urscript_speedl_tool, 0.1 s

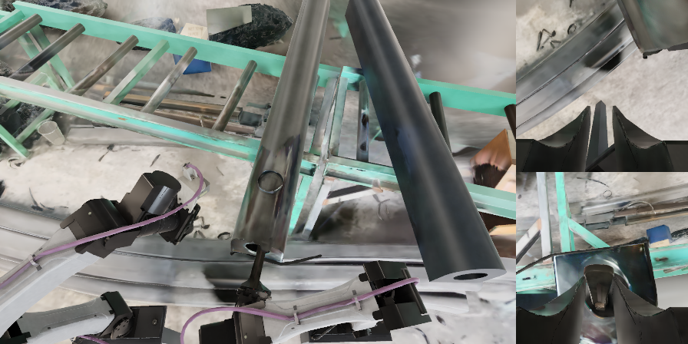R 9 759 153, -4 88 47, -97 -15 20, 26. L -155 647 271, 41 78 47, 76 -1 -65, 21. Camera 1563, 2 83 55, 100 -3 0

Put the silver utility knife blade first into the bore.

speedl(in_tool([-0.022, -0.003, 0.012, 0.02, -0.39, 0.02]), a=5) # right
rq_move(255) # right
speedl(in_tool([0.000, 0.000, 0.000, 0.00, 0.00, 0.00]), a=5) # left
rq_move(194) # left
